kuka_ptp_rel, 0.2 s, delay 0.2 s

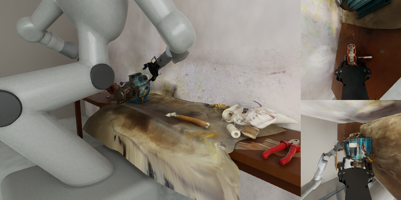R joints 31 21 -57 -79 106 46 -10, 374 107 186, 3 86 -51, 15 -50 -85, 69. L joints 38 44 -16 -89 29 -14 -24, 325 463 86, 69 -14 -71, -72 -26 -64, 30. Camera -341 -796 283, 62 76 -21, 78 -63 0

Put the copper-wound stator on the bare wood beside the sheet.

R: GRIP(69.4)
L: PTP_REL {A1 -0.60, A2 -0.10, A3 0.69, A4 0.72, A5 0.34, A6 -0.15, A7 0.44}
L: GRIP(0.0)
